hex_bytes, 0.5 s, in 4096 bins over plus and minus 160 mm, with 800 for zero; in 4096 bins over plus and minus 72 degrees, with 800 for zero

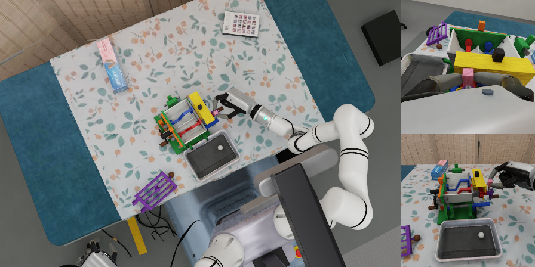R 58 1238 211, -81 35 -47, -53 -12 84, 12, tips -11 78 128, -9 116 134, -17 87 81, -34 86 77, -53 91 74. L -328 1231 -242, -9 79 60, -80 -42 43, 35, tips -5 66 135, -4 124 142, 7 85 85, 25 87 81, 44 93 78. Camera 1385, 0 99 11, 100 0 0

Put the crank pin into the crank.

7B5807818800800800FFF8008008008008008008008008008008008008008008008008008008008008009B7800800800800800800800800800800800800800800800
